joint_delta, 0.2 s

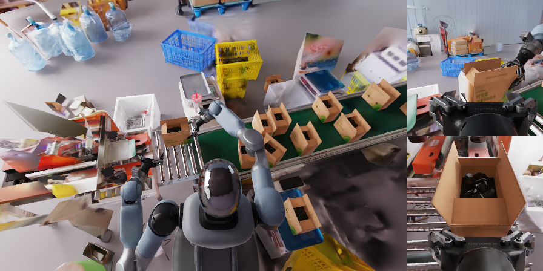R joints 24 90 -68 29 51 -6 -66, 622 176 231, -11 70 -71, 99 15 0, 103. L joints 96 -60 -71 -134 -41 33 22, 422 339 351, 93 -24 -28, -26 -97 -2, 104. Camera -198 35 1466, 54 1 -84, -1 -100 -3

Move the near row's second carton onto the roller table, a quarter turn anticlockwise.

R524458504544505485486501
